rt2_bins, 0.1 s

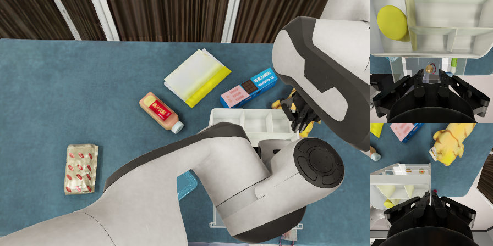R 445 -267 241, -35 -2 -94, 7 -100 0, 5. L 270 -183 182, -4 0 -100, 8 -100 0, 44. Camera 184 -22 852, 37 4 -93, 9 -100 -1

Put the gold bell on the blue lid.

0 128 128 128 128 128 128 255 128 128 126 129 128 127 123
